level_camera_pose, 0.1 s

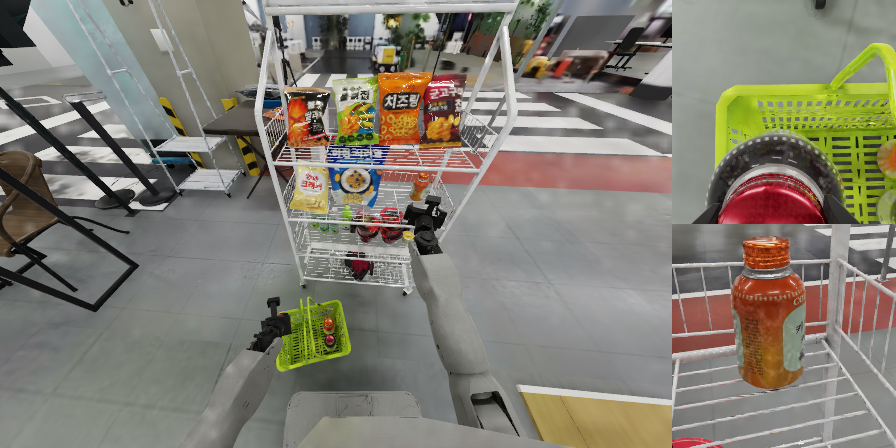R 345 496 555, 34 8 94, 94 0 -34, 89. L -230 828 242, -12 83 55, 98 0 20, 38. Base. Camera 346, 0 73 68, 100 0 0
R586624389534508594594500466089 L442707311488583555598500520038 B500500500

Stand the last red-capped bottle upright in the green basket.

R587625393534509594594499466090 L442711312489582556598500520000
